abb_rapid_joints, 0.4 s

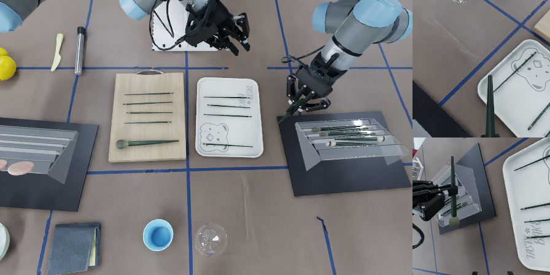R joints 17 -46 101 -57 95 100, 323 148 233, 19 67 -72, -19 -69 -69, 36. L joints -46 -103 -109 -118 -117 -19, 487 288 171, 21 -27 -94, -73 -68 4, 11. Camera 847 -13 808, -40 8 -91, 6 100 6
T_ROB_R: MoveAbsJ [16.6,-46.2,100.6,-57.0,94.9,100.3], vmax, fine, tool0;
T_ROB_R: g_MoveTo 35.7;
T_ROB_L: MoveAbsJ [-46.1,-102.7,-109.2,-118.2,-117.3,-19.4], vmax, fine, tool0;
T_ROB_L: g_MoveTo 11.4;

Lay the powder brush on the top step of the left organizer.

T_ROB_R: g_MoveTo 35.9;
T_ROB_L: MoveAbsJ [-49.2,-96.0,-103.9,-126.8,-102.6,12.8], vmax, fine, tool0;
T_ROB_L: g_MoveTo 0.0;
